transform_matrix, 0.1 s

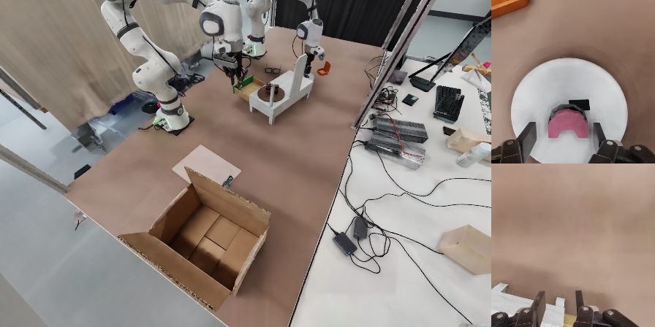R 322 -324 272, 0 0 -100, -100 -2 0, 36. L 510 360 32, 0 0 -100, 50 -86 0, 63. Camera 853 -1111 864, -31 50 -81, 86 51 -2
right matrix: 0.016 -1.000 -0.004 0.322 -1.000 -0.016 -0.002 -0.324 0.002 0.004 -1.000 0.272; gripper: 0.036
left matrix: 0.864 0.503 -0.003 0.510 0.503 -0.864 0.003 0.360 -0.001 -0.004 -1.000 0.032; gripper: 0.063

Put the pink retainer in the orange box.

right matrix: 0.015 -1.000 -0.002 0.322 -1.000 -0.015 -0.002 -0.325 0.002 0.002 -1.000 0.272
left matrix: 0.861 0.509 -0.004 0.513 0.509 -0.861 0.003 0.359 -0.002 -0.005 -1.000 0.025; gripper: 0.022
